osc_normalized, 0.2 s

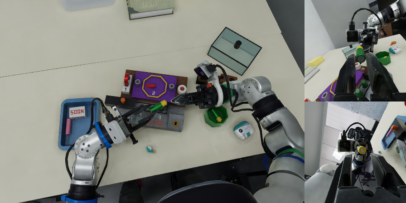R 284 -65 154, 2 99 13, 32 12 -94, 26. L 275 3 155, 27 -96 10, -90 -28 -34, 14. Camera 104 41 686, 34 -8 -94, -23 -97 0

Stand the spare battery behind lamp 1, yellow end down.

[-0.015, -0.142, -0.032, -0.163, -0.188, -0.171, 0.35, 0.036, 0.014, 0.047, 0.305, 0.086, -0.016, 1.00]
